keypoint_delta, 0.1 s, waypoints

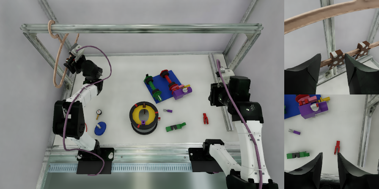R 315 697 390, -8 66 74, 99 0 10, 30. L -407 636 585, -88 -16 45, 45 0 89, 45. Camera 969, -3 86 51, 100 4 0

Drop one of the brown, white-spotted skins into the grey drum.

R499501501498502498498502498 L489501510506497507498499501
